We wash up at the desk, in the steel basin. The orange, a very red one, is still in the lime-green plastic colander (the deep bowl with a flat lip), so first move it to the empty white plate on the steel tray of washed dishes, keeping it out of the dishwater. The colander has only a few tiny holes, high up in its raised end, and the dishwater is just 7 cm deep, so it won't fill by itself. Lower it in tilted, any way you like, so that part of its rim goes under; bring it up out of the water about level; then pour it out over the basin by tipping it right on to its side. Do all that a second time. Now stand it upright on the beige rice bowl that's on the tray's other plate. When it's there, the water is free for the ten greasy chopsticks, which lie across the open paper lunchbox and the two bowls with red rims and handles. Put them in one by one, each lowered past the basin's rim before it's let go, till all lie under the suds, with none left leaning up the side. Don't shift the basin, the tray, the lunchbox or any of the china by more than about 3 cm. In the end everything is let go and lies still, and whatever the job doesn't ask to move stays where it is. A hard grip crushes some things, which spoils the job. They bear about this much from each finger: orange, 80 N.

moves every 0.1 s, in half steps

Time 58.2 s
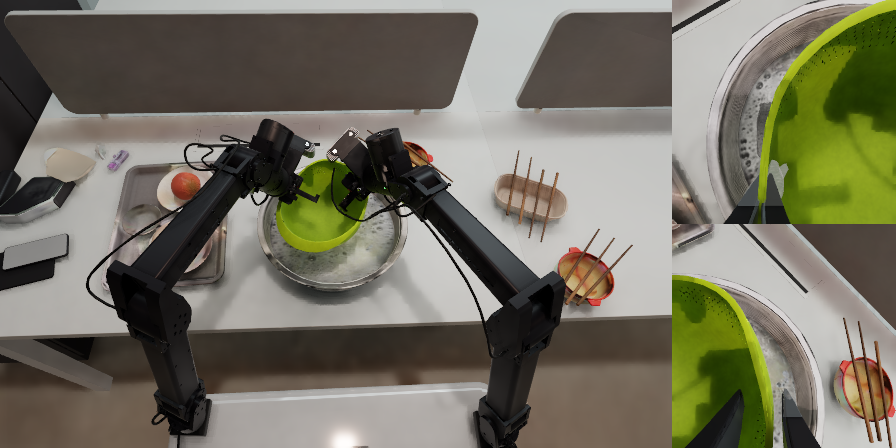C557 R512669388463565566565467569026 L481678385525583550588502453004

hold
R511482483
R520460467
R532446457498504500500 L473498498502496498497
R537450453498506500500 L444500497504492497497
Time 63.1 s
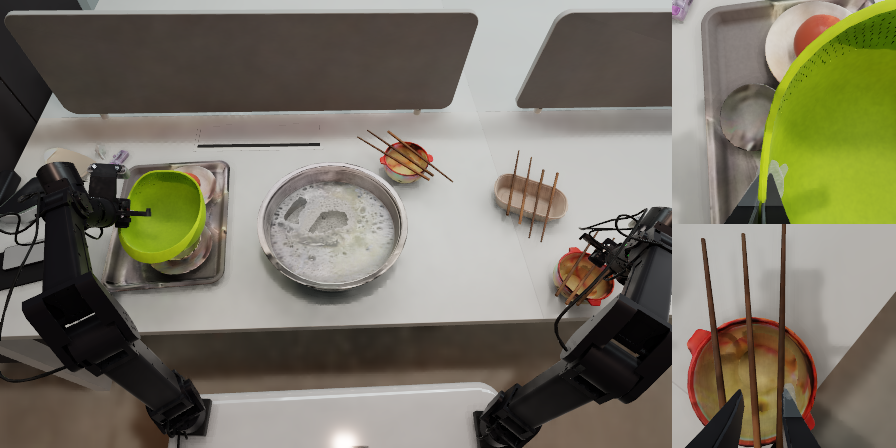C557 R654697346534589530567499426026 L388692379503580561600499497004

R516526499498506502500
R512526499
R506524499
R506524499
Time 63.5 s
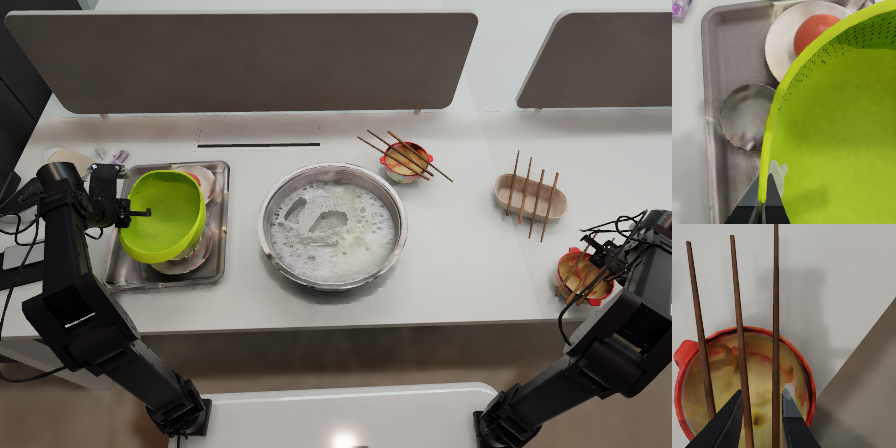C557 R656701347534589529566499425026 L388692379503580561600499497004

R504520497
R504522497
R504524497
R504522497
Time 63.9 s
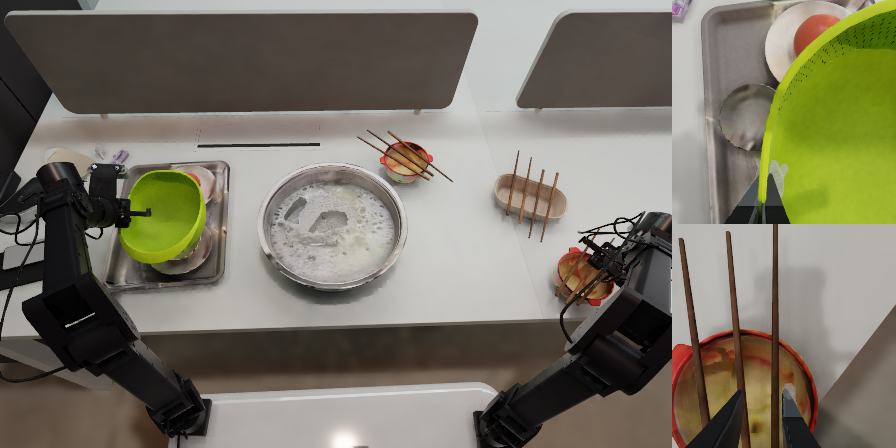C557 R656703347534589529566499425026 L388692379503580561600499497004

R503516495
R501510496
R501510496
R499510496
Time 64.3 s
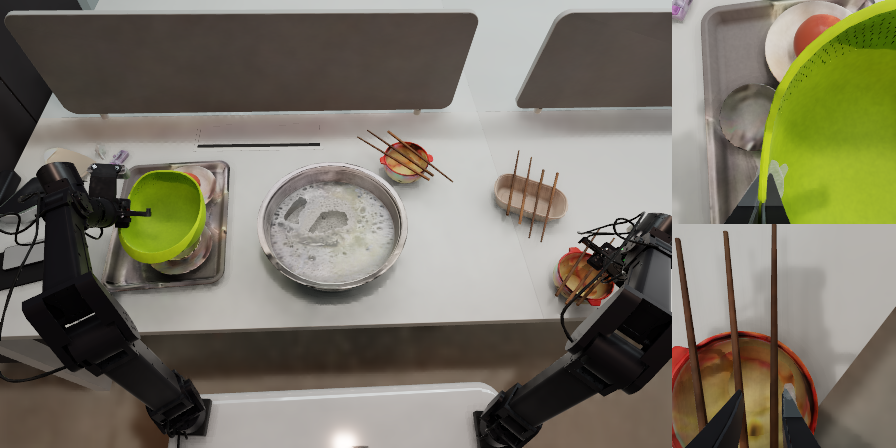C557 R656704347534589529566499425026 L388692379503580560600499497004

R499510494
R499506496
R499504496
R500504498
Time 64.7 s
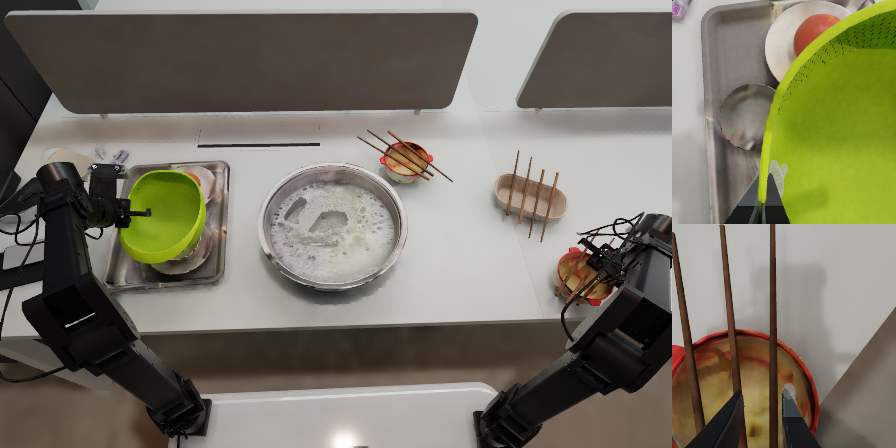C557 R656705347533590529566499425026 L388692379503580560600499497004

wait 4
L500512498
L499524496
L498522498500500500497
L494514501
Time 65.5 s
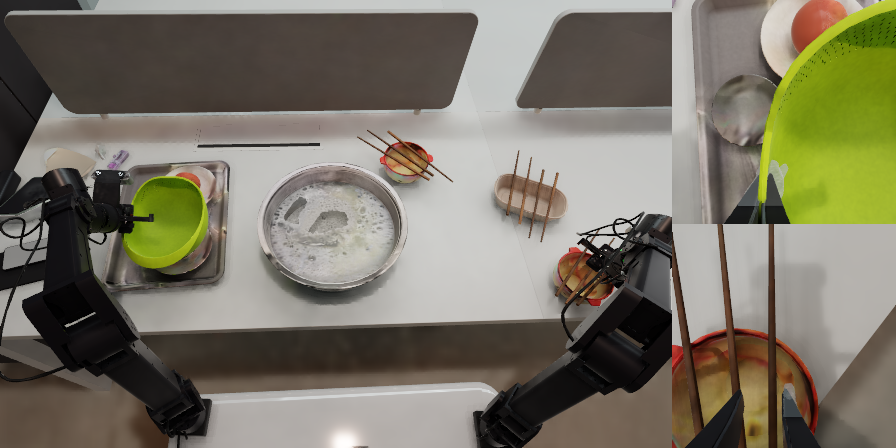C557 R656705347533590528566499425026 L388696378504580559600498496004

L495512503
L496516501502500500497
L496510501
L494508501
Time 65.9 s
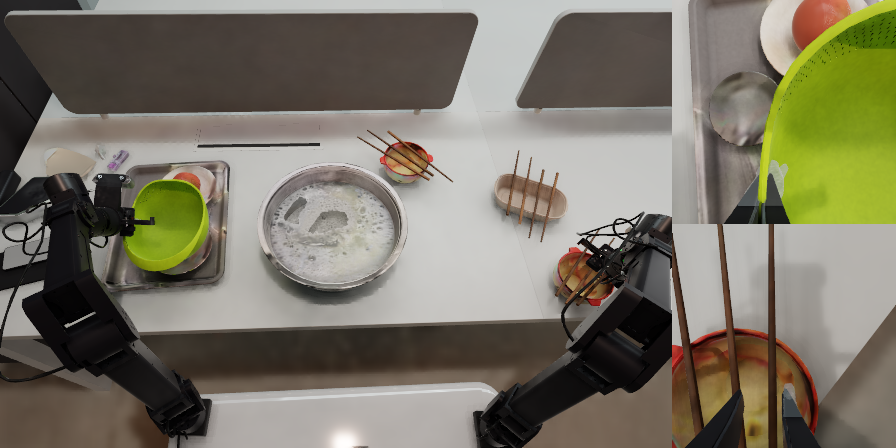C557 R656705347533590528566499425026 L388698378504580560600497496004

L496512501
L496512503500500500497
L496506503
L496500503
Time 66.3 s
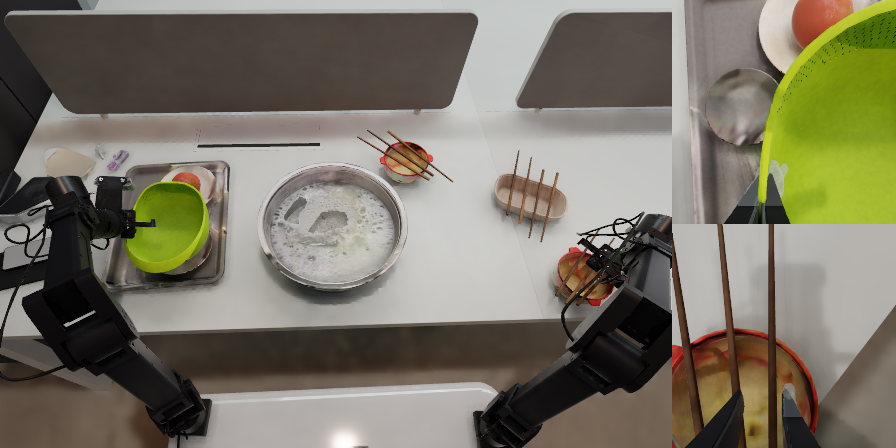C557 R656705347533590528566499425026 L388700377505580559600497496004

L496500503
L496500503
L496500503
L496500503
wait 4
R503510495500500500495 L498500498500498500540
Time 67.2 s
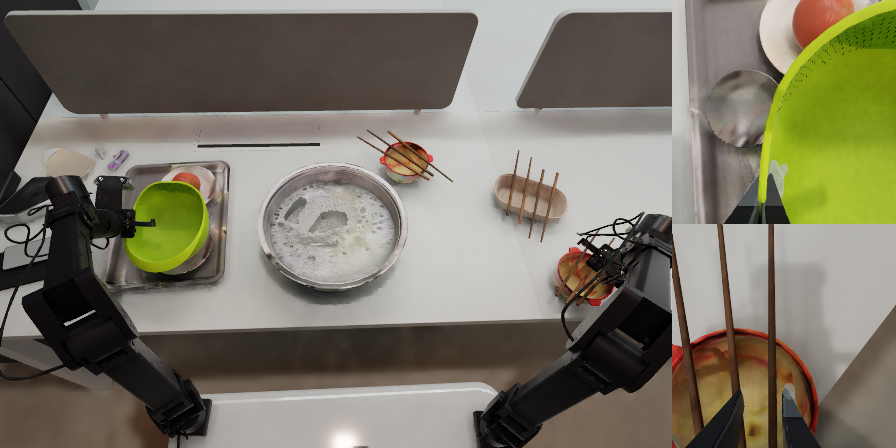C557 R656705347533590528566499425026 L388700378505580560600497496004

R505520493500500500495 L498500498500498500540
R505530495500500498492 L498500498500500500531
R505536503502498498492 L500500498500500500511
R505526505502498498492 L499478486
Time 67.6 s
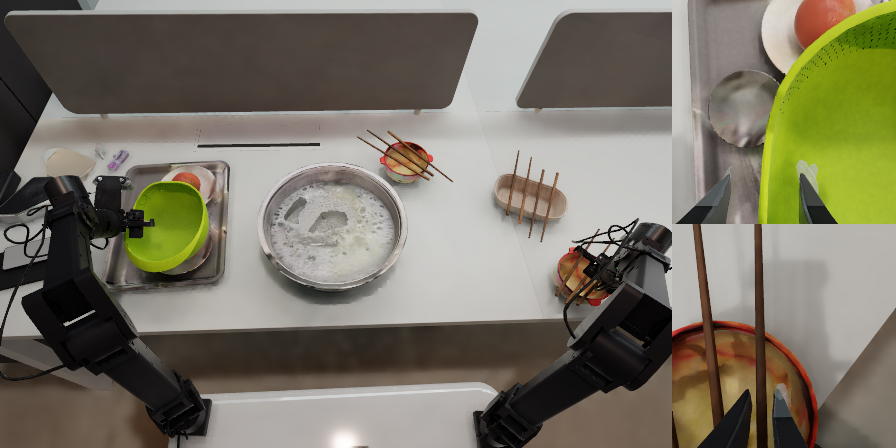C557 R656711345533591527565499424016 L387700378504580560600497497043

R505512505502498498493 L500458471
R503498505502498498494 L500442461
R503496504502498498495 L504440460
R497468505502498498495 L507452464
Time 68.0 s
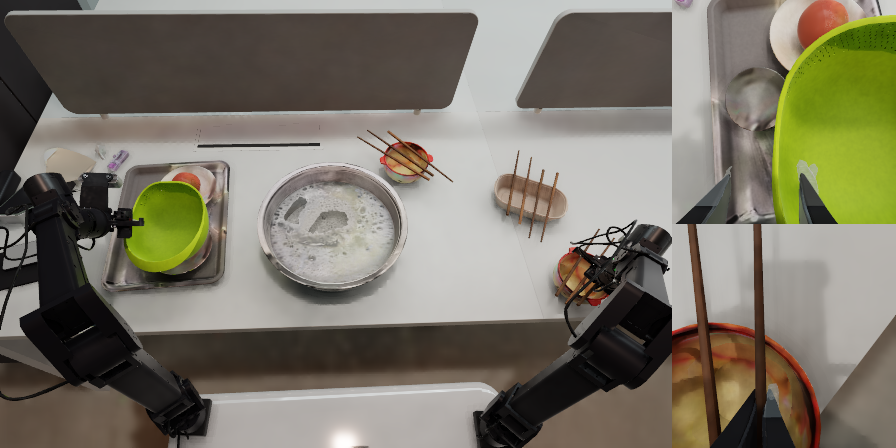C557 R656712345533590527565499424006 L386689372503580560600498498043

R489438504502496498495 L508460468
R489422504502494498495 L508468472
R467438509502490500495 L506468472
R445462511500484500506 L506466472
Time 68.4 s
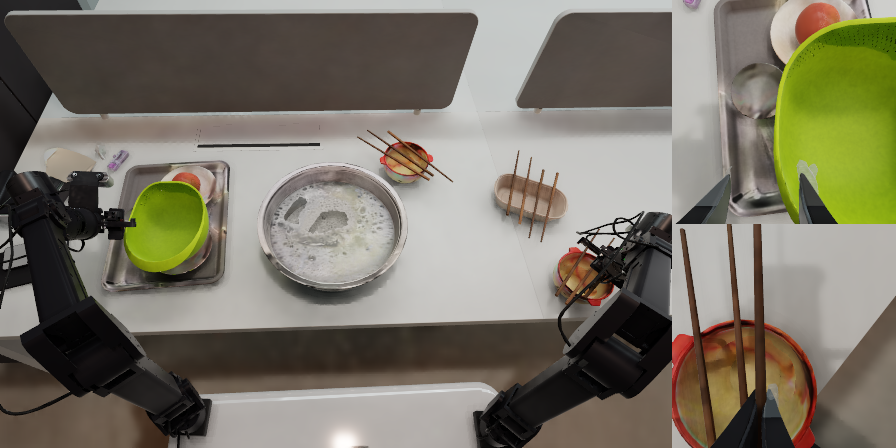C557 R653701346533590529568499426005 L386683367503580560600498498043

R428478515500480500500 L504468473
R426486516500478500500 L507470474
R426490516500478500500 L508476478
R428490517500478500500 L507478482
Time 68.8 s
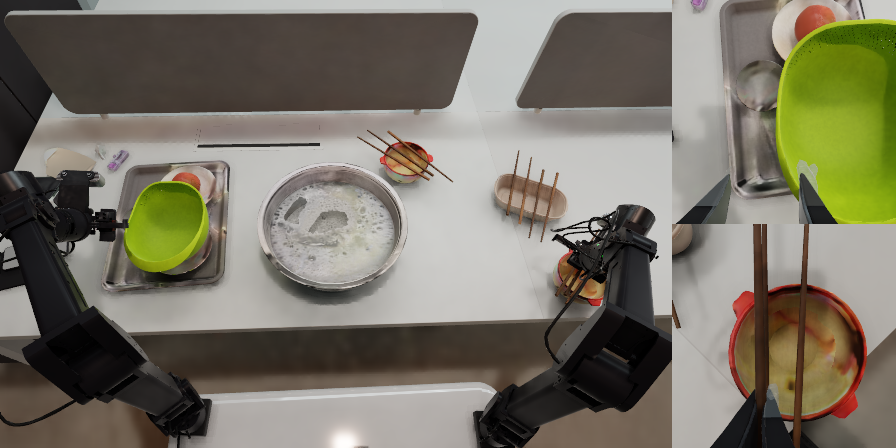C557 R639699349528590532577499436006 L386677363503580560600498497043

R428488517502478500500 L505482485
R428490515502478500500 L505484487
R428490515502478500500 L508490490
R428490517502478500500 L507494494
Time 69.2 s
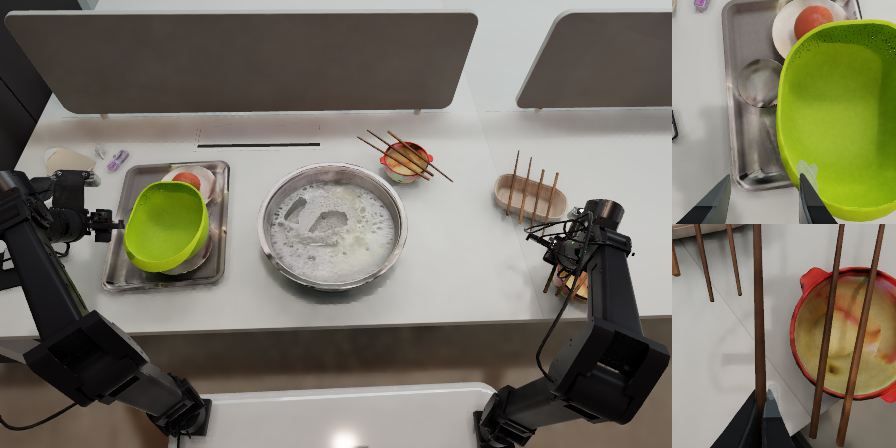C557 R625698352523590536585499448006 L386675361503580560600498497043

R428490517500480500500 L505498497
R428490515500480500500 L506498499
R427490513500480500500 L506498499
R429490513502482500500 L506498499
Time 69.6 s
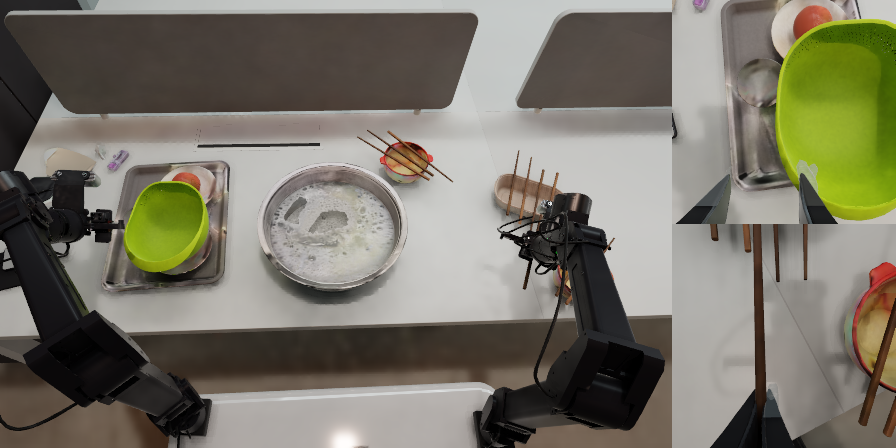C557 R612697355519590539591499459006 L386675361504580560600497497043

R428490515502482500500 L504498499
R428490515502482500500
R430490515502480500500
R430488517502480500500
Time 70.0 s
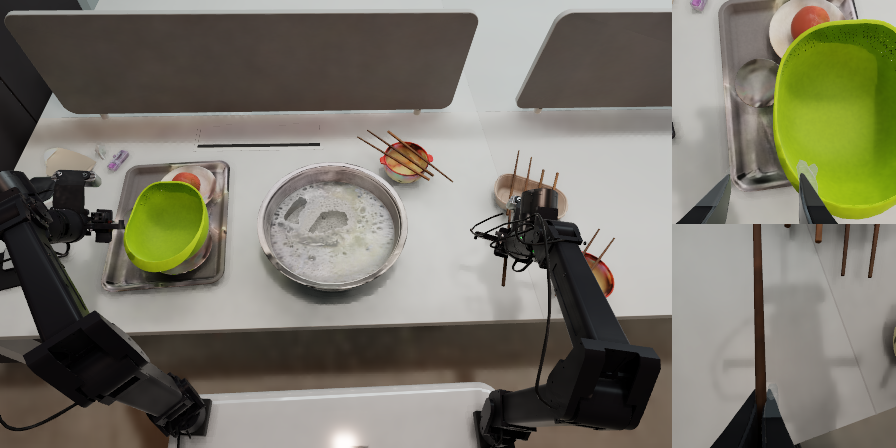C557 R597696357513590541596499473006 L386675361505580560600497497043

R430486517502480500500
R428486519502482500500
R430490517500482500500
R430492517502482500500
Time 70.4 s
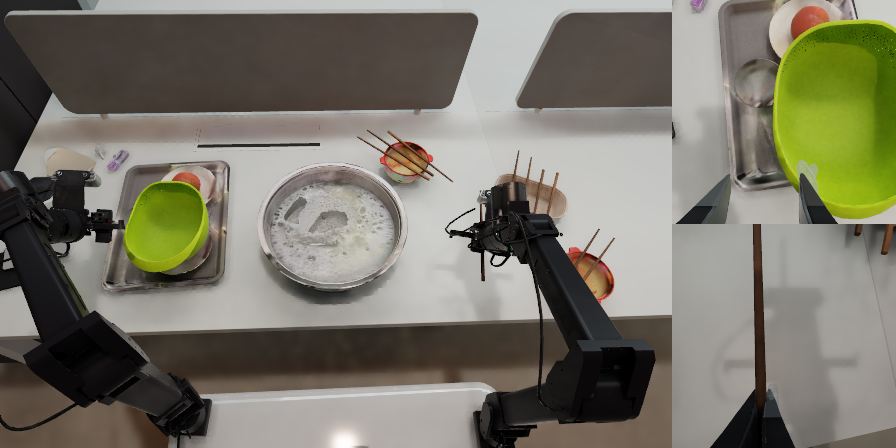C557 R583695360507590542599499486006 L386675361505580560600497497043

R430492517502482500500
R428490519502480500500
R429490521502480500500
R429492521502482500500
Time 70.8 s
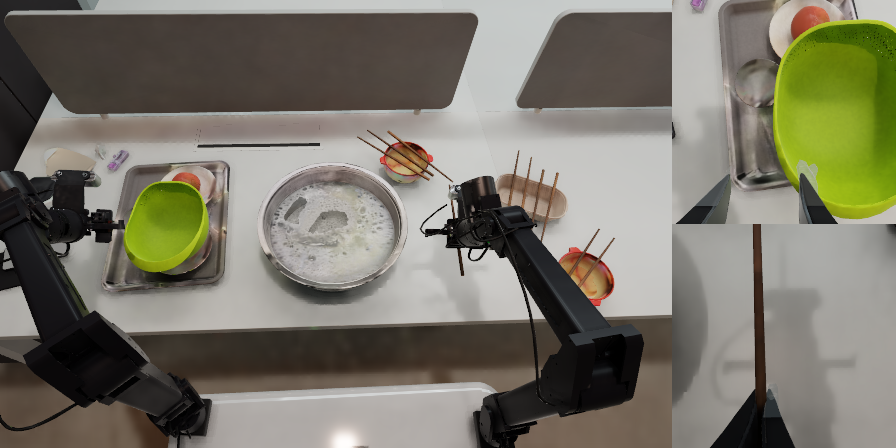C557 R569694363502590543600499499006 L386675361505580560600497497043

R428494519500482500500
R428492519500482502500
R429492521502480502500
R429494521502480502500
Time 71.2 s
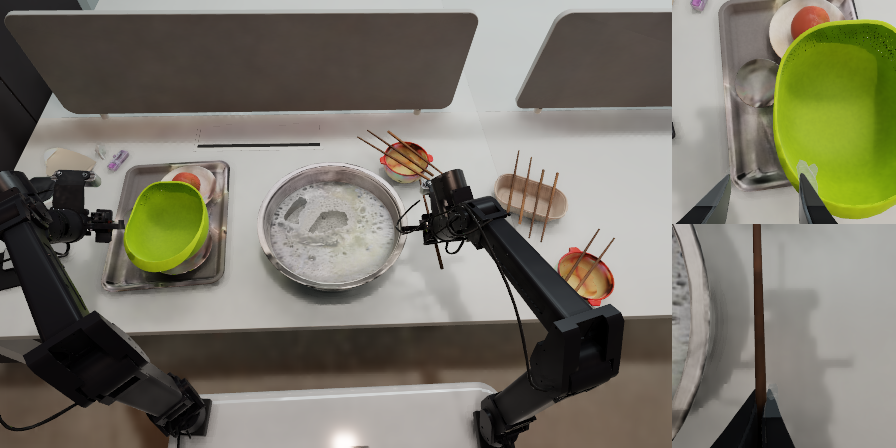C557 R556693367497590543599499511006 L386675361505580560600497497043

R427496521502480500500
R425494522502480500500
R425494522500478500500
R429494521500478500500
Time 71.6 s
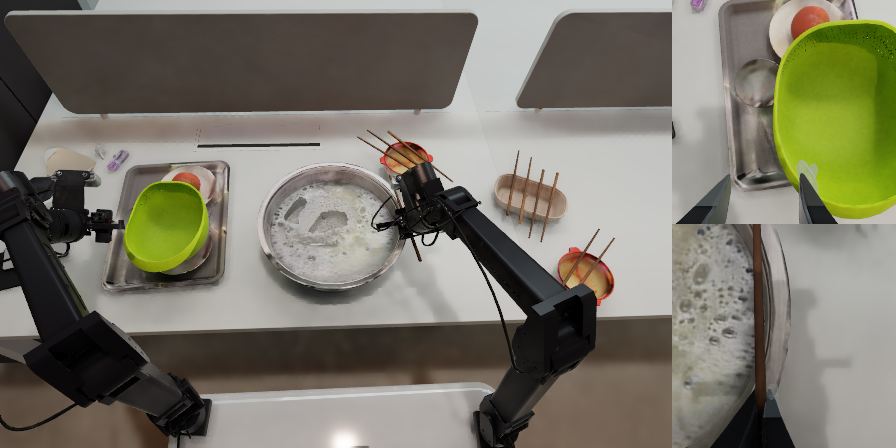C557 R542693371492590542597498523006 L386675361505580560600497497043

R428496519500478502500
R426496518500478502500
R424498520500480502500
R426498520500480500500
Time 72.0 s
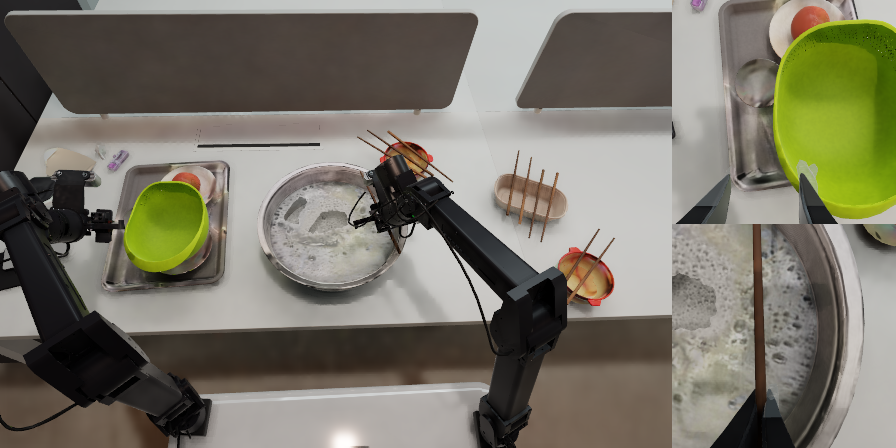C557 R528694374486590541594499535006 L386675361505580560600497497043

R428508515500480500500
R431516510502480500500
R436530505500484502500
R442538504502488502500
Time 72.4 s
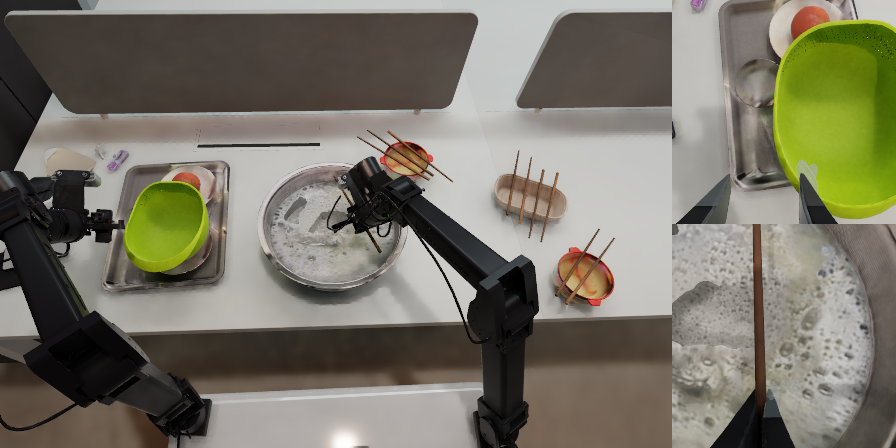C557 R517699376483591538590498544006 L386675361505580560600497497043

R464522505503492504500
R474522501
R477528499
R484524499
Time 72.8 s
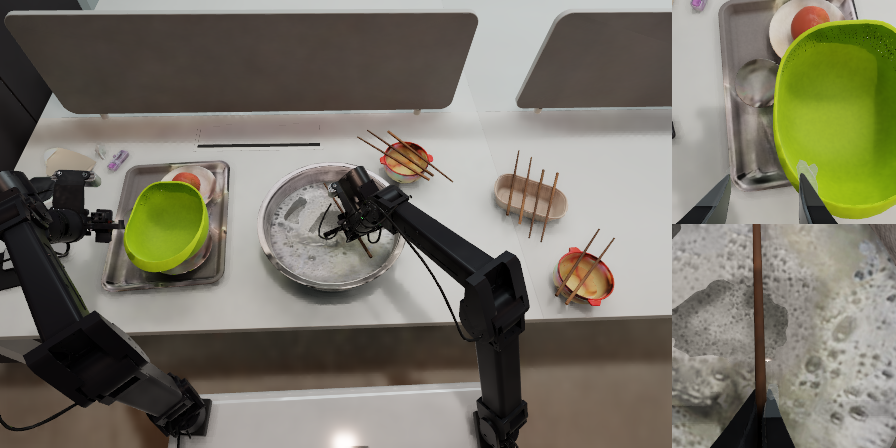C557 R512705375481591538588499547006 L386675361505580560600497497043

R481522498
R486518501
R488518501
R490514500
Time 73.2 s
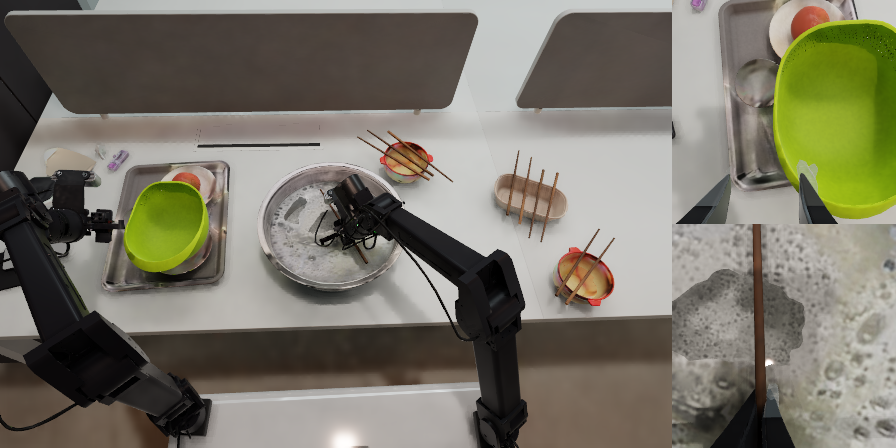C557 R510710374481591538588499547006 L386675361505580560600497497043

R488510502
R490512502
R492508502
R492508502
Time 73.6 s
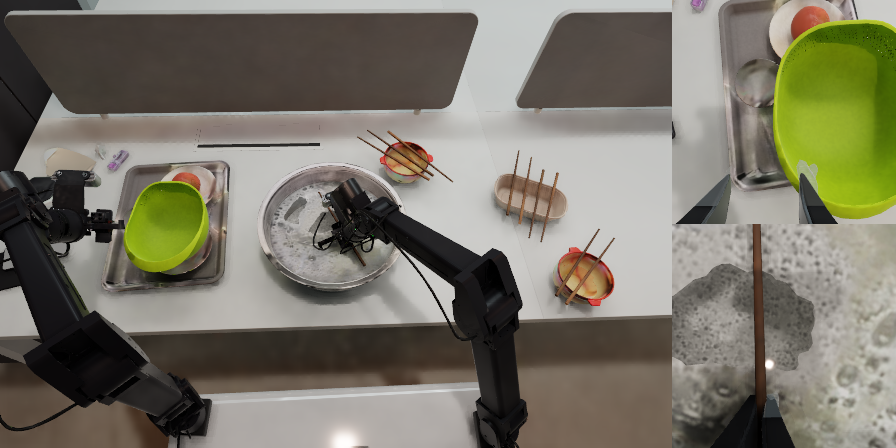C557 R509712374481591538588499547006 L386675361505580560600497497043

R490508502
R492510500
R494504501
R496498503
